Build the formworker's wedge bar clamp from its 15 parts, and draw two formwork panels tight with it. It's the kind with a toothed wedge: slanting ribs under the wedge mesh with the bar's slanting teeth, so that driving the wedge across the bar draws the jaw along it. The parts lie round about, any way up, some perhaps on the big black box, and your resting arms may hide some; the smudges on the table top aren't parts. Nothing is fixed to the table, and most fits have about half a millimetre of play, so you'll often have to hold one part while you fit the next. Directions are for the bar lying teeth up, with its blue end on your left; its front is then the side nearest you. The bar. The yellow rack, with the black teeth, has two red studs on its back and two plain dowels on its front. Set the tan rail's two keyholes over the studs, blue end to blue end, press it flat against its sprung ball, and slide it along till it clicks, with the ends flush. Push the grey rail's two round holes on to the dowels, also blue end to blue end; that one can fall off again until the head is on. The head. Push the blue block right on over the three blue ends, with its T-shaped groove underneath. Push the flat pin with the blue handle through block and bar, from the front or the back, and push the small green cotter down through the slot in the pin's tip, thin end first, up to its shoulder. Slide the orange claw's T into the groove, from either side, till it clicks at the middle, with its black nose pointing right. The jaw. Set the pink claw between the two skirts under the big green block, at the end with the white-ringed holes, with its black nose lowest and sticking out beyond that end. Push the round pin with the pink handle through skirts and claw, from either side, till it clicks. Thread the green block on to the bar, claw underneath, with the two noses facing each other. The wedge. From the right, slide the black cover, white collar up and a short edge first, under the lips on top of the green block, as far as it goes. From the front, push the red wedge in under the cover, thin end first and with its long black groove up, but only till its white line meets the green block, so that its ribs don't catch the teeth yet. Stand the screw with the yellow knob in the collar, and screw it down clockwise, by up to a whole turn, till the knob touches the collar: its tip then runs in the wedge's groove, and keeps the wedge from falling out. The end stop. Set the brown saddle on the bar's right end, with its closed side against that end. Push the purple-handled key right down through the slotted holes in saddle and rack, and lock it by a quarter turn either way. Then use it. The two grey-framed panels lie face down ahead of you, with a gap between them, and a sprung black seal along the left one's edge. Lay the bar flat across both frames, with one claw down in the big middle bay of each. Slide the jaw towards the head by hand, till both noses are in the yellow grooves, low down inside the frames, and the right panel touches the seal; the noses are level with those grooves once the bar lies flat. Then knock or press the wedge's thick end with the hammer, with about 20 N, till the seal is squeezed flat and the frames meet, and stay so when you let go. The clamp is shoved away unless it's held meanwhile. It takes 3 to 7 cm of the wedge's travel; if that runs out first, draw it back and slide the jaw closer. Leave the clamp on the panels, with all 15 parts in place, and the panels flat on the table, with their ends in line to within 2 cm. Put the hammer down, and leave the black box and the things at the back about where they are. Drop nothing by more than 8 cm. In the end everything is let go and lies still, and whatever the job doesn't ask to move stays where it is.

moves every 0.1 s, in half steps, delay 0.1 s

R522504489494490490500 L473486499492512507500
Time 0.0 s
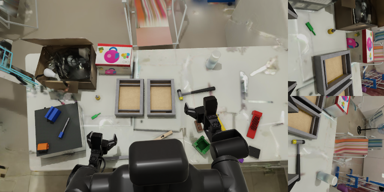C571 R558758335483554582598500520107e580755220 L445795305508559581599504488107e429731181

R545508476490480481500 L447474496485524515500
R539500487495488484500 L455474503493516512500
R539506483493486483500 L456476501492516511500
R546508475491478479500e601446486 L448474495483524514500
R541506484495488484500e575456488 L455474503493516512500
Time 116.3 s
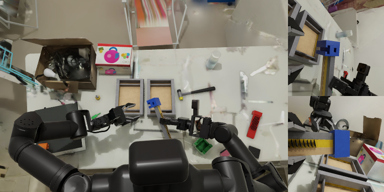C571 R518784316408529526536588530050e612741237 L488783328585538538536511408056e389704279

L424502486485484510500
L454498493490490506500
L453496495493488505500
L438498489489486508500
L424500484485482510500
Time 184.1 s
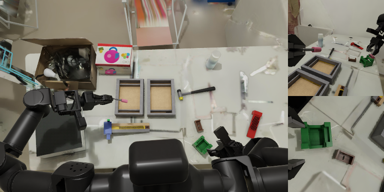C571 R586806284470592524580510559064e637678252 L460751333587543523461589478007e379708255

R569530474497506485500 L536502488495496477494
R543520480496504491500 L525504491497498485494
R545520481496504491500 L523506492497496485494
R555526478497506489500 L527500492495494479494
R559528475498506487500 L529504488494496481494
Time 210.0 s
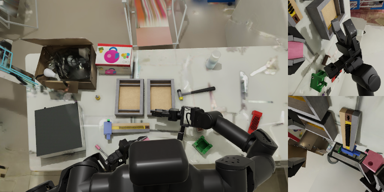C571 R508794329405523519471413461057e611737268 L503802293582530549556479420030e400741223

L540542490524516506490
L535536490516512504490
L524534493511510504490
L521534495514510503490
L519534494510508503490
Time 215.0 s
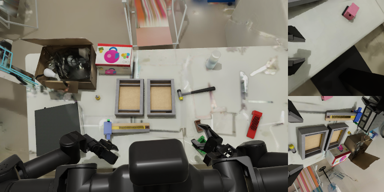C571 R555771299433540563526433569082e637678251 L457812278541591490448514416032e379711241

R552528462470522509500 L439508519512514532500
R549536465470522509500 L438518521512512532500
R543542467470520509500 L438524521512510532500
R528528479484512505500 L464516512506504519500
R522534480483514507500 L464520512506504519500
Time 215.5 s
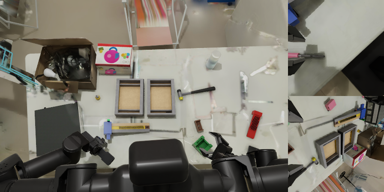C571 R568779290442551563546457577082e636676251 L440815284509600498435505424032e379711241

R528550479475518509500 L446528521512508527500
R522540480481512506500 L459522512507504520500
R518542483484512505500 L487510500501500507500e503512490
R521558482479518509500 Le503506490
R518550483482514508500
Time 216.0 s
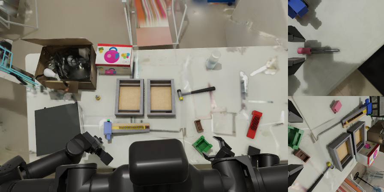C571 R574788286447558561557471577082e637680249 L432819287495600504432500427032e380715240

R518552484483512507500
R518556484481514506500
R516554484481514506500
R507530490491508504500
R507524492494506503500
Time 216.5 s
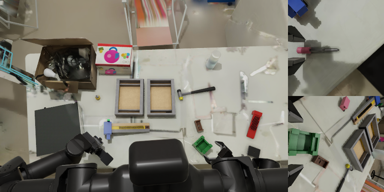C571 R579802283451566557569489572082e637690245 L432820287495600504432499426032e380715240

R507528492491508504500
R507528490491508504500
R504522493491506504500
R504518493494504503500
R503514495496502503500
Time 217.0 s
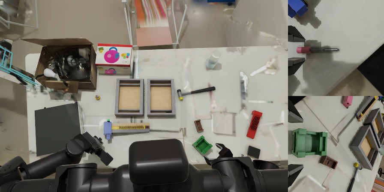C571 R581808281453568556574496568082e637694244 L432820287495600504432499426032e380715240

R503514495495502502500
R502512496495504502500
R502512496
R502512496497502501500
R499506497
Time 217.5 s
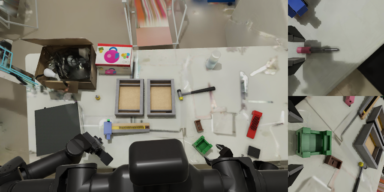C571 R582811280453570554575499566082e637696243 L432820287495600504432499426032e380715240

hold
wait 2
R489518508 L497524501500498500500
R482534516 L496550503500496500500
R480530523 L498536499
R484524525 L501510498
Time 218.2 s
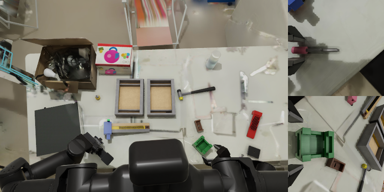C571 R580816281453571553575500566082e636700242 L431825287495600504433499425032e382718239

R491512516502500501460 L502500501501500498468
R498502508500500500460 L502500501501500498468
R500500504500500500460 L500500500500500500480
R501500503500500500460 L498500499500500500486
R501500503500500500460 L498500499500500500486
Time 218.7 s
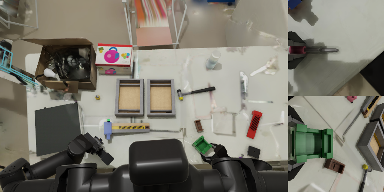C571 R578818283453570553576500566066e636703241 L431826287495600504433500425015e382718239

R501500503500500500460 L500500500500500500486
R501454503 L500454500
R501410503 L500410500
R502434501 L500434504
R497480496 L502480501
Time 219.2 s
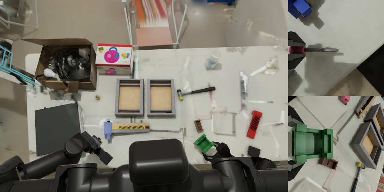C571 R578808284454570554576500565066e637695244 L431816287495600504433499425015e379712240

hold
hold
hold
R470496497500504500490
R441494495500510500490
R421490495500510504490
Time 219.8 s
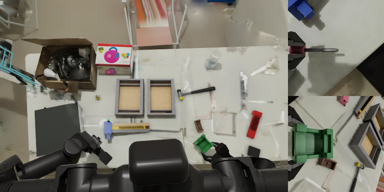C571 R575807283456571554577499564066e637694244 L431815287495600504433500425015e378711240

R451494498501506503490
R450494500502506501490
R439494499502508501490
R419488499502510505490
R453492499501506503490
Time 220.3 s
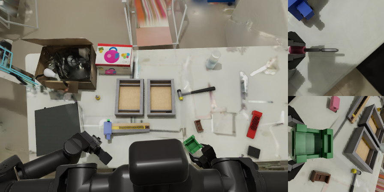C571 R560806282460571558582500557066e636702242 L431815287495600504433500425015e378711240

R448492499501506503490
R439494499501510498490
R420488497501510503490
R450492500501506503490
R454494500501506503490
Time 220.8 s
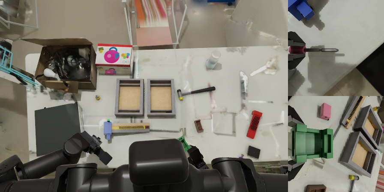C571 R546805280464571561586500551066e632713238 L431815287495600504433500425015e378711240

R453498499502508501490
R445494500501506503490
R459496500499504502490
R470496502e483526482
R478504502502502501490e484522480
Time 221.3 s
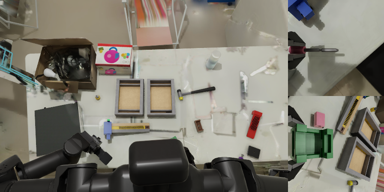C571 R536805280467571562588500547066e628722235 L431815287495600504433500425015e378711240

R484510500
R488512500
R491510500
R489510499
R488510500
